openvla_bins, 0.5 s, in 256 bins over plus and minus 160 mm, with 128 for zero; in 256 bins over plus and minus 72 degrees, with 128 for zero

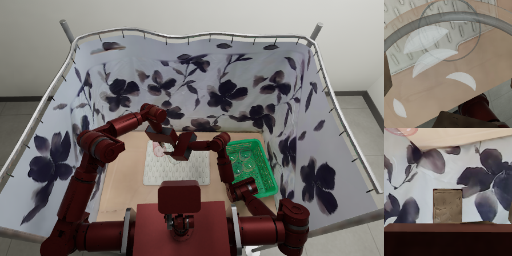R -117 96 1169, -78 7 62, -33 79 -51, 73. L -119 94 1166, 26 60 75, 90 13 -41, 69. Camera 1338, 2 -53 -85

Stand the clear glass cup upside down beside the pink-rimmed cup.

128 128 128 127 128 128 189 128 128 128 128 128 128 191
